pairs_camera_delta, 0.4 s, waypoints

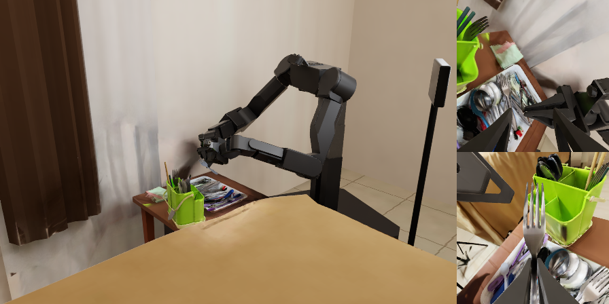R -92 59 1875, -6 73 -68, -94 19 29, 6. L -84 18 1797, -70 27 66, 6 -90 43, 46. Camera 868, 0 -94 -34

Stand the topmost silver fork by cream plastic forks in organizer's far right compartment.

R: position x=-6 y=-9 z=-5 rotation rx=-0.8 ry=+0.2 rz=+0.4 grip=-6 | L: position x=+1 y=+2 z=-2 rotation rx=-0.2 ry=-0.3 rz=-0.2 grip=+1
